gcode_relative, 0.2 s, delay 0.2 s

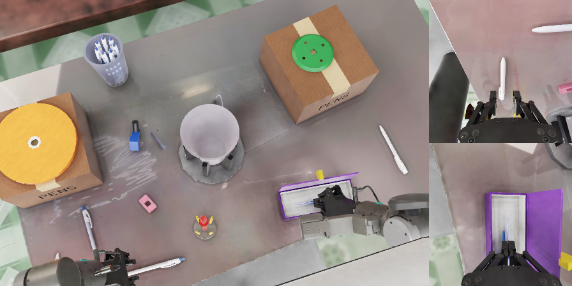R 199 -212 35, 43 30 -85, 90 -13 41, 1. L 189 204 58, -2 -34 -94, 100 -7 0, 25. Camera 117 51 1045, 27 -9 -96, -32 -95 0

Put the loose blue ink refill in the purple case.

T1 G91 G1 X0.6 Y-0.1 Z0.0 A-0.5 B0.0 C0.0 S17.6
T2 G91 G1 X-1.2 Y-1.8 Z-28.9 A0.1 B0.0 C0.0 S15.6
